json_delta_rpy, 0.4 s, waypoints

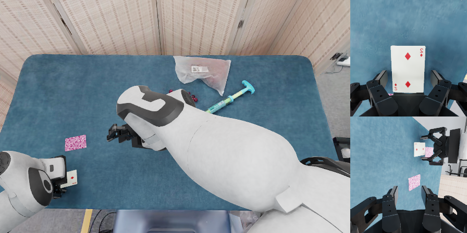R 432 190 138, -14 75 -64, -12 63 77, 41. L 298 417 12, 0 0 -100, -96 -27 0, 74. Camera 207 -26 864, 39 1 -92, 2 -100 -1

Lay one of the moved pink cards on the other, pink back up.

{"right": {"rotation": {"roll": 0.0, "pitch": 0.1, "yaw": -0.1}}, "left": {"position": {"x": 1.8, "y": 1.0, "z": 1.1}, "rotation": {"roll": 0.0, "pitch": 0.0, "yaw": 0.1}, "grip": 0.86}}
